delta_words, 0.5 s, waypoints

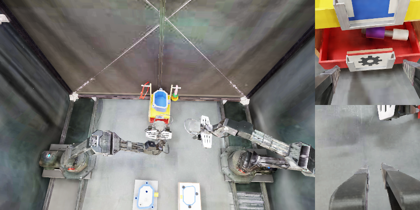R 189 908 265, -52 85 2, 2 -1 100, 12. L 23 1096 394, 4 52 85, 100 2 -6, 73. Camera 1135, 1 90 44, 100 -1 0

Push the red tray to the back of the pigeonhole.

R right 0 close 1 L left 1 down 2 away 12 tipleft 1 open 1
